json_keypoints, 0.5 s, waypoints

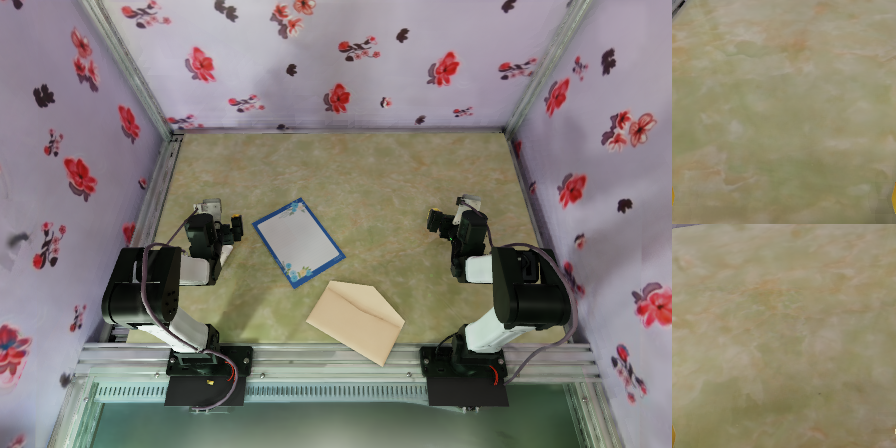R 380 -328 61, 89 -10 -44, -13 -99 -5, 93. L 369 338 53, 87 17 -47, 15 -98 -10, 93. Camera -160 -8 937, 50 1 -86, 0 -100 -1
{"right": {"points": [272.9, -316.3, 114.3, 387.2, -272.0, 63.8, 372.4, -383.9, 58.5]}, "left": {"points": [265.3, 317.2, 109.0, 377.5, 282.5, 47.4, 361.0, 393.8, 58.3]}}

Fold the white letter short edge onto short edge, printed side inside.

{"right": {"points": [249.3, -269.6, 121.8, 350.9, -233.7, 48.6, 347.5, -334.1, 65.3]}, "left": {"points": [266.2, 297.2, 127.5, 327.0, 247.6, 22.7, 344.7, 349.6, 36.8]}}
